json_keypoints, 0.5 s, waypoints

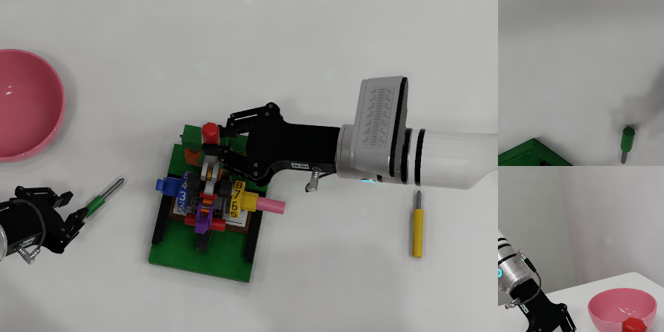R 399 19 190, 25 94 -25, 95 -29 -11, 18. L 372 200 69, 41 -48 -77, 76 65 0, 23. Camera 102 9 1035, 30 -3 -95, -9 -100 0
{"right": {"points": [369.2, -93.0, 220.3, 381.5, 24.6, 192.6, 417.5, 13.8, 188.4]}, "left": {"points": [322.5, 258.3, 161.6, 388.2, 214.6, 68.7, 355.3, 186.3, 68.8]}}

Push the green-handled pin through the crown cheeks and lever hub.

{"right": {"points": [369.3, -93.3, 220.4, 390.1, 21.8, 191.5, 409.1, 16.1, 189.3]}, "left": {"points": [391.0, 178.6, 196.3, 423.9, 175.6, 78.9, 390.8, 147.4, 78.4]}}
